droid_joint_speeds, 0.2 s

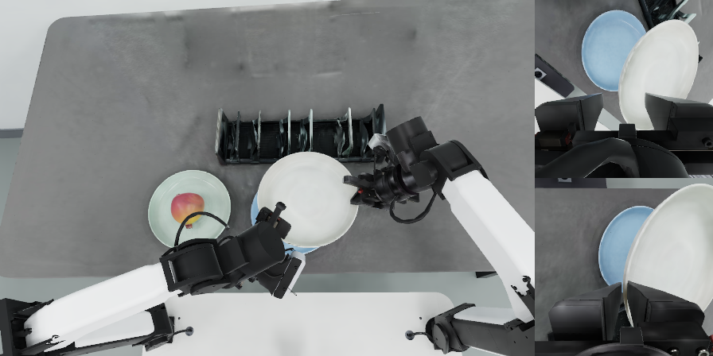R joints 23 84 72 -64 -28 30, 240 -112 162, 1 52 -85, 6 85 52, 5. L joints -68 72 67 -56 -16 63, 165 45 187, 43 -33 -84, 69 -48 54, 52. Camera -1 0 916, 36 8 -93, 2 -100 -7

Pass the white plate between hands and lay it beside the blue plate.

[-0.41, -0.20, -0.33, -0.01, -0.09, -0.29, 1.00, 0.26, -0.49, 0.11, -0.54, 0.12, 0.25, 0.40]
